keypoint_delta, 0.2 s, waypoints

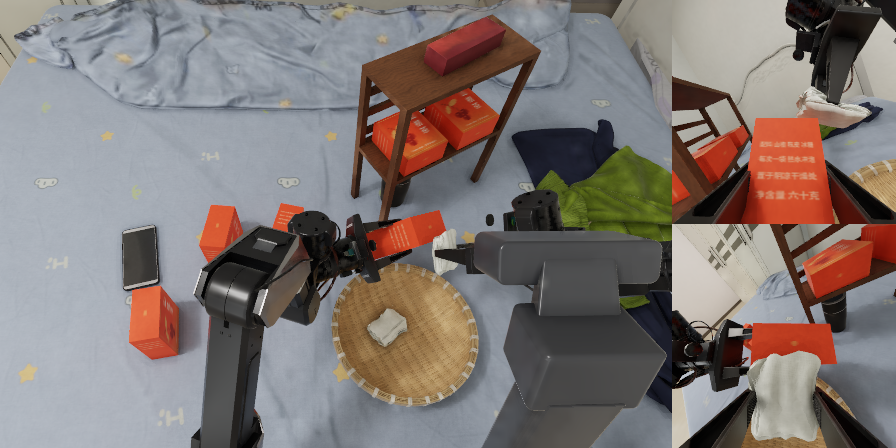R 208 637 351, -64 64 42, 76 46 46, 42. L 129 660 390, 91 11 39, 32 42 -85, 49. Camera 876, 2 85 53, 100 -2 0

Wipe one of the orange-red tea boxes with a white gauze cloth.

R518494526520514507453475471 L498505500484491540515516461
